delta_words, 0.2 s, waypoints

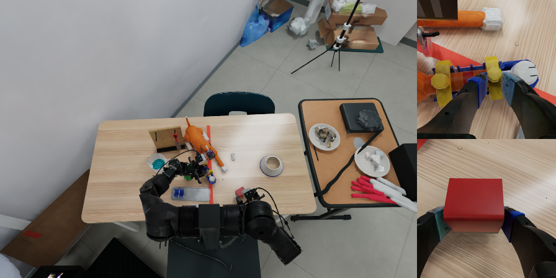R 149 1236 318, -39 59 70, 87 0 49, 46. L -27 1218 434, 73 67 13, 37 -23 -90, 13. Camera 1276, -1 89 46, 100 1 0

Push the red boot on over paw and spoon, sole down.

R left 27 down 2 away 3 tipnear 1 ccw 1 tipright 1 close 46 L right 5 up 6 away 2 tipaway 1 tipright 1 close 13
